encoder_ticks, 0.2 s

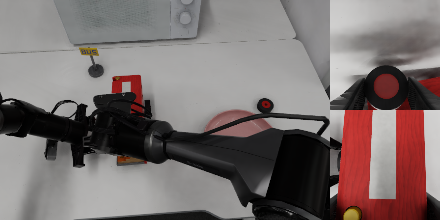R joints 59 111 -81 -26 56 72, 281 14 125, 38 0 -93, 2 -100 1, 76. L joints -17 117 -55 -70 38 -44, 327 90 38, 8 -64 -77, 100 2 8, 45. Camera 0 -54 693, 53 -4 -85, -7 -100 0
2718,3309,1122,1753,2681,2865,76,1860,3379,1423,1254,2478,1542,45

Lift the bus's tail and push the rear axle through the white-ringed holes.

2718,3309,1122,1753,2681,2865,70,1849,3377,1418,1265,2466,1537,35
